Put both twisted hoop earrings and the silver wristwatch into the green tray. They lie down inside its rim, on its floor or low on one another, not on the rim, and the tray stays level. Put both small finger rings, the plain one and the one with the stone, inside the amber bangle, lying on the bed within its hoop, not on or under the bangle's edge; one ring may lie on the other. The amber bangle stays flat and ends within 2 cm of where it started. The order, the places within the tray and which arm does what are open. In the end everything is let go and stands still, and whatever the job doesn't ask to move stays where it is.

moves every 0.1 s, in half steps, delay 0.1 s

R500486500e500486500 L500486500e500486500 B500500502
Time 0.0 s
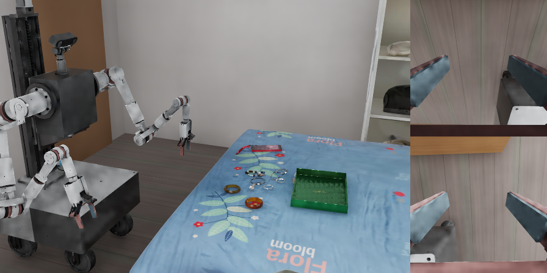C520 R387740632525596490460501408078e310727647 L476739819496600503462502407079e423716847 E500530

R497474499e498472501 L500474500e500472500
R497468499e498466501 L500468500e500464500
R500468500e498464501 L500466500e500464500
R500468500e499464498 L500466500e500464500
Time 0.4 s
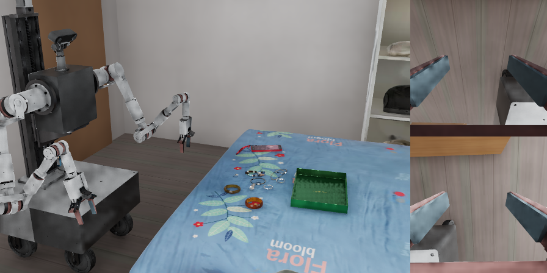C520 R387734632525596490460501408078e310722647 L476734819496600503462502407079e422711847 E500530

R498466501e499466498 L500466500e500466500
R498466501e500466500 L500464500e500466500
R500468500e498466501 L500464500e500464500
R499468498e498464501 L500466500e500466500
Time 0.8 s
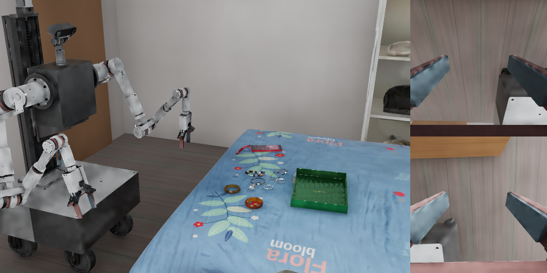C520 R387727632525596490460501408078e310715647 L476727819496600503462502407079e423704847 E500530

R497466499e498466501 L500466500e500466500
R498466501e498466501 L500464500e500464500
R500468500e498464501 L500464500e500464500
R499468498e498466501 L500466500e500466500
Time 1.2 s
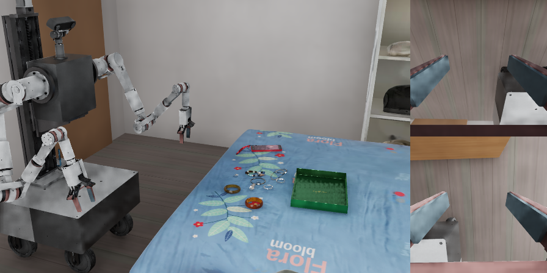C520 R387720632525596490460501408078e310708647 L476720819496600503462502407079e423697847 E500530

R498468501e500466500 L500466500e500466500
R500466500e499466498 L500466500e500466500
R500466500e500464500 L500466500e500464500
R497468499e498464501 L500464500e500464500
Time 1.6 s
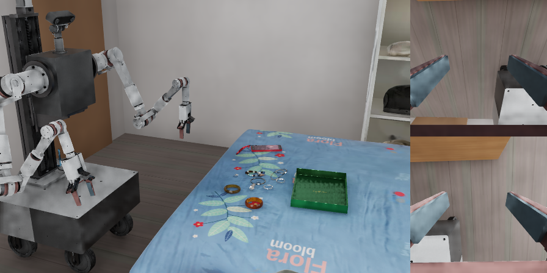C520 R387713632525596490460501408078e310701647 L476713819496600503462502407079e423690847 E500530

R497468499e498466501 L500464500e500464500
R500466500e500464500 L500464500e500466500
R500466500e500464500 L500466500e500466500
R498468501e497466499 L500466500e500466500
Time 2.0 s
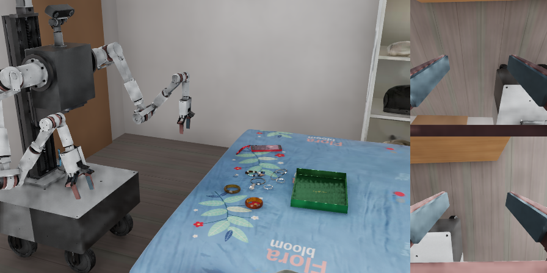C520 R387706632525596490460501408078e310694647 L476706819496600503462502407079e423683847 E500530

R498468501e497466499 L500464500e500466500
R499472498e498470501 L500470500e500470500
R499486498e498484501 L500484500e500484500
Re493490505 L500496500e496492500
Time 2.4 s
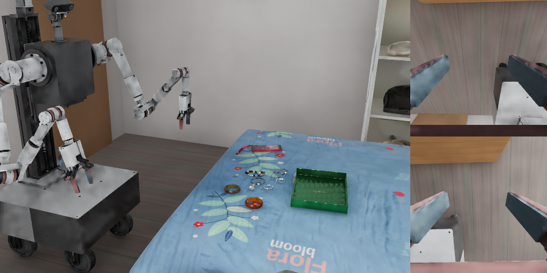C520 R387701632525596491461501408078e310688647 L476700819496600503462502407079e423678847 E500530

Re491492506 Le494492500
Re496496501 Le498496501
Re500500500 Le500498500
hold
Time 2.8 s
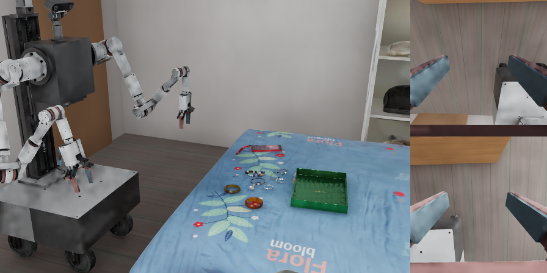C520 R387700632525596490461501408078e310687647 L476699819496600504463502407079e423677847 E500530

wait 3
B504503500
B508505500
B512508500
B515510500
B517511500
B517511500
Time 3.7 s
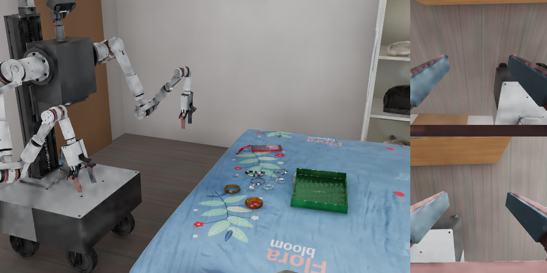C520 R390700633525596490461501408078e313687648 L479699820496600504463502407079e426677847 E500530

B517511500
B517511500
B517511500
B517511500
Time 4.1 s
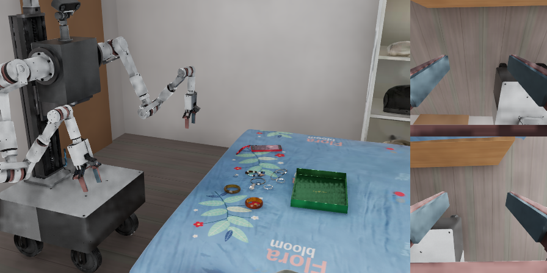C520 R395700634525596490461501408078e318687648 L485699821496600504463502407079e431677848 E500530

B516511500
B516511500
B516511500
B517511500
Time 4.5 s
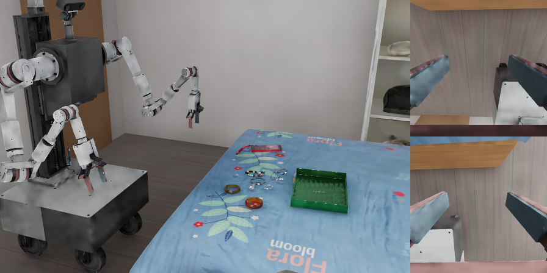C520 R400700635525596490461501408078e323687649 L490699822496600504463502407079e436677849 E500530

B517511500
B517511500
B517511500
B516511500
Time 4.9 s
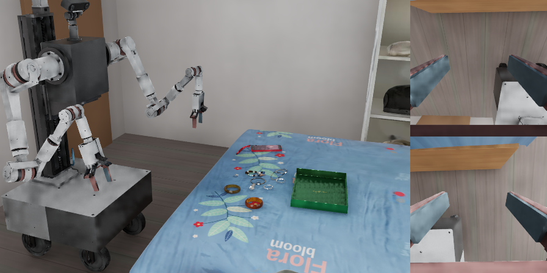C520 R405700636525596490461501408078e328687650 L495699823496600504463502407079e441677850 E500530

B516511500
B516511500
B517511500
B517511500
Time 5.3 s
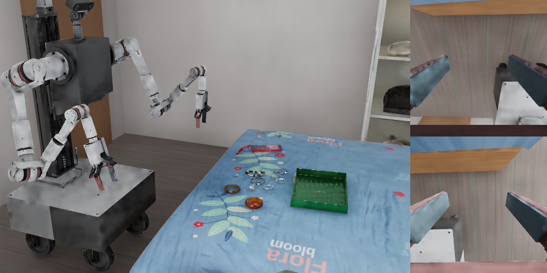C520 R410700637525596490461501408078e333687651 L500699824496600504463502407079e446677851 E500530

B517511500
B517511500
B517511500
B516511500
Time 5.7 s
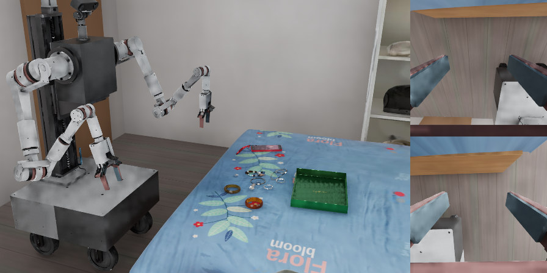C520 R415700638525596490461501408078e338687652 L505699825496600504463502407079e451677852 E500530

B516511500
B516511500
B517511500
B517511500
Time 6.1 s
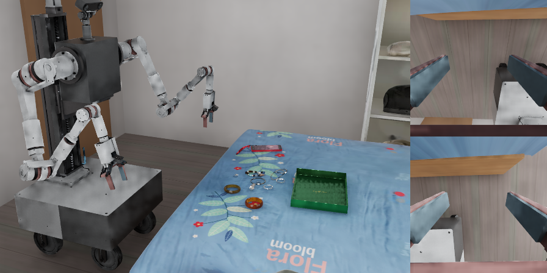C520 R420700638525596490461501408078e343687653 L510699826496600504463502407079e456677853 E500530

B517511500
B517511500
B517511500
B517511500
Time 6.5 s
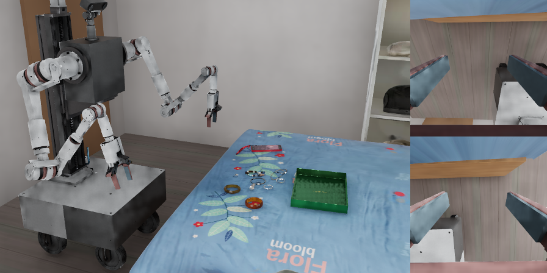C520 R425700639525596490461501408078e348687654 L515699826496600504463502407079e461677854 E500530

B516512500
B516512500
B516511500
B517511500
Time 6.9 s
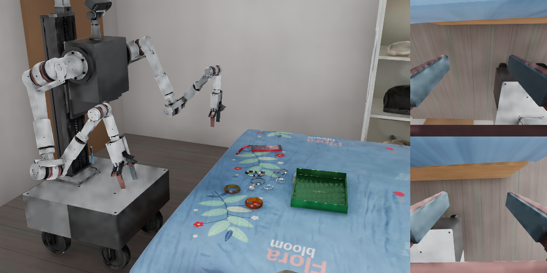C520 R430700641525596490461501408078e353687655 L520699828496600504463502407079e466677855 E500530

B517511500
B517511500
B517511500
B517511500
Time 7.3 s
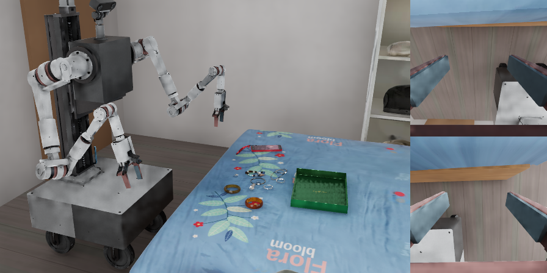C520 R435700641525596490461501408078e358687656 L525699828496600504463502407079e471677856 E500530

B516511500
B516511500
B516511500
B517511500
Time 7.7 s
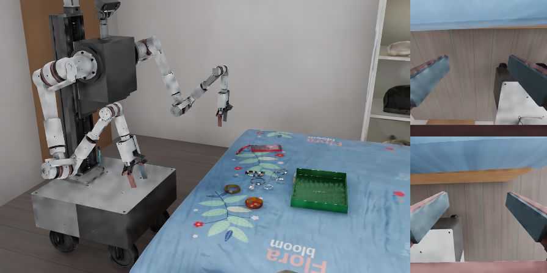C520 R440700642525596490461501408078e363687657 L530699829496600504463502407079e476677857 E500530

B517511500
B517511500
B517511500
B516511500
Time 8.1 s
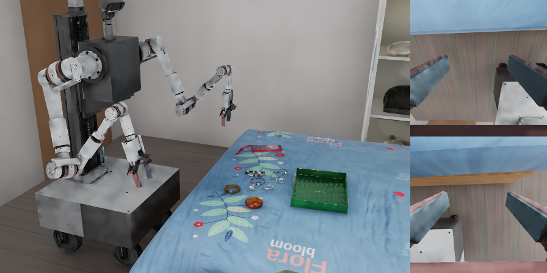C520 R446700643525596490461501408078e368687658 L535699830496600504463502407079e481677858 E500530

B516511500
B516511500
B517511500
B517511500
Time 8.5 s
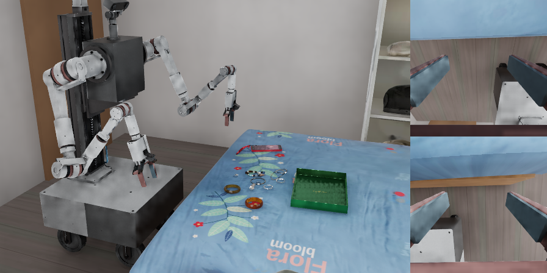C520 R450700644525596490461501408078e373687659 L540699831496600504463502407079e486677859 E500530

B517511500
B517511500
B517511500
B517511500
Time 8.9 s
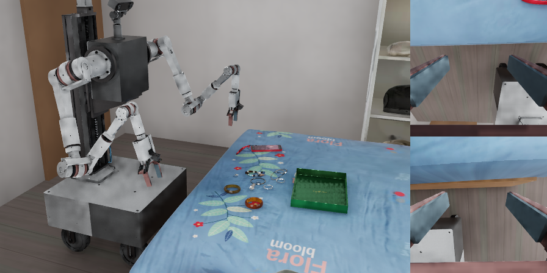C520 R456700645525596490461501408078e378687660 L545699832496600504463502407079e491677860 E500530

B516511500
B516511500
B516511500
B517511500
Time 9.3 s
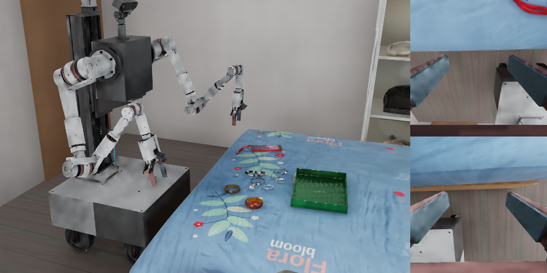C520 R461700646525596490461501408078e383687661 L550699833496600504463502407079e496677861 E500530

B517511500
B517511500
B517511500
B516511500
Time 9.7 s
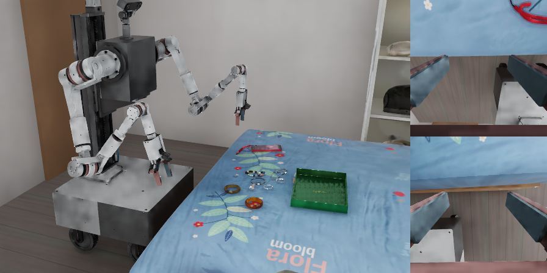C520 R466700647525596490461501408078e388687662 L555699834496600504463502407079e501677861 E500530

B516511500
B516511500
B517511500
B517511500
